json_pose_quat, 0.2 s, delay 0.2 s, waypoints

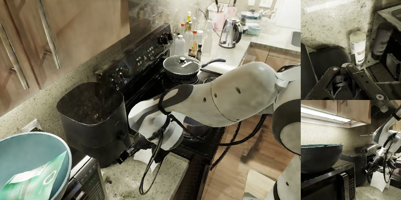R 536 99 169, 42 45 -79, -15 89 43, 55. Camera 110 444 923, 49 -59 -64, -77 -64 0
{"arm": {"position": [0.536, 0.099, 0.169], "rotation": [0.228, -0.024, 0.946, 0.231], "gripper": 0.055}}

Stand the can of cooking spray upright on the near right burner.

{"arm": {"position": [0.601, 0.114, 0.112], "rotation": [0.235, -0.030, 0.928, 0.288], "gripper": 0.062}}
